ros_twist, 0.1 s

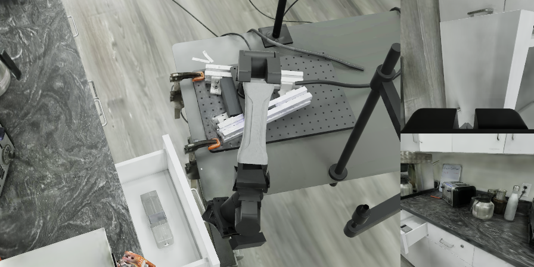R 205 360 119, 52 7 -85, 84 14 53, 0. Camera 321 874 1334, -11 -53 -84, -98 19 0

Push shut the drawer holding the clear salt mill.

twist: {linear: {x: 0.037, y: 0.007, z: -0.006}, angular: {x: 0.00, y: 0.00, z: 0.00}}
gripper: {position: 0.000}
